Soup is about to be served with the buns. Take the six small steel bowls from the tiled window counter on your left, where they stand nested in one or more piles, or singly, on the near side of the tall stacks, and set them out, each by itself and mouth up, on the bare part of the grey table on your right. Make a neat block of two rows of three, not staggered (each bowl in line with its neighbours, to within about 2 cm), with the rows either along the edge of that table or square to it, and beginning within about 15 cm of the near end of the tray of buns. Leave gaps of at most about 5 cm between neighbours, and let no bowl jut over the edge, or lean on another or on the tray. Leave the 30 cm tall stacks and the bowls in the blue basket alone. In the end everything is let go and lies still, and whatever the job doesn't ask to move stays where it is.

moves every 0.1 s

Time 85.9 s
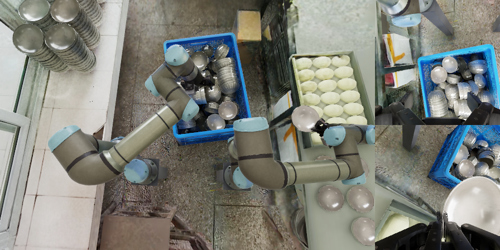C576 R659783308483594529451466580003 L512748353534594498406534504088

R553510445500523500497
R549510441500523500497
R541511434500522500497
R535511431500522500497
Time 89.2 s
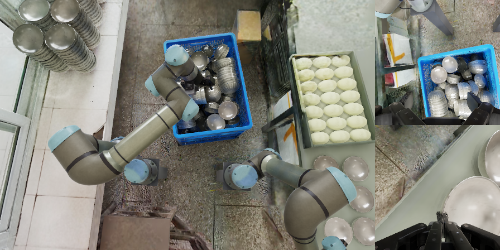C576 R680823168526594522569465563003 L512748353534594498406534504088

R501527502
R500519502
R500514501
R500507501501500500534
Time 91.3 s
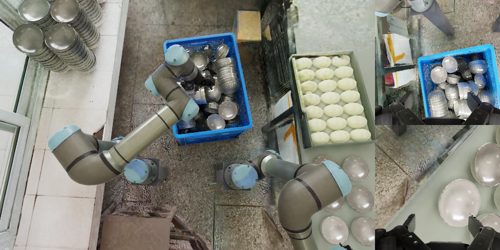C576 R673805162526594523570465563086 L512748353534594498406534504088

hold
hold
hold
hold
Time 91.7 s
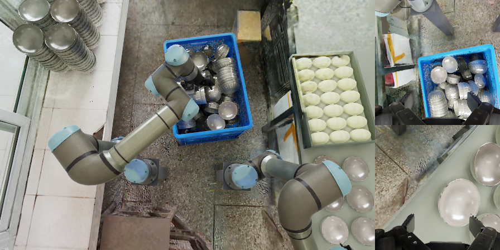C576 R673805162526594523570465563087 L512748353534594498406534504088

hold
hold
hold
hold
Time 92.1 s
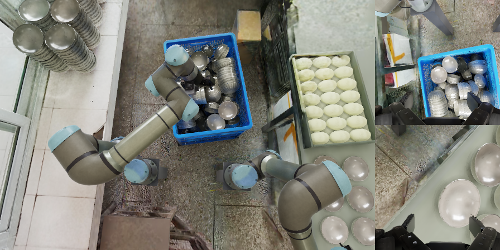C576 R673805162526594523570465563087 L512748353534594498406534504088

hold
hold
hold
hold
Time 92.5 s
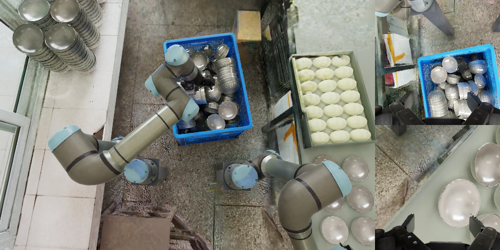C576 R673805162526594523570465563087 L512748353534594498406534504088

done
